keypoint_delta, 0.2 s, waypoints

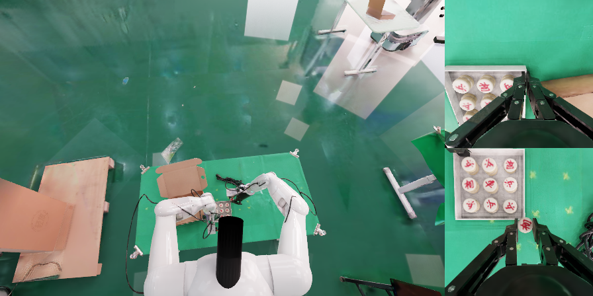R 41 1392 362, -42 91 -1, -8 -2 100, 24. L -92 1423 239, 0 100 -3, -100 -1 -7, 2. Camera 1442, -2 88 48, 100 2 0

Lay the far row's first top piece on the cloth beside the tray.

R523513506499499506500499497 L500500500504501500495501499
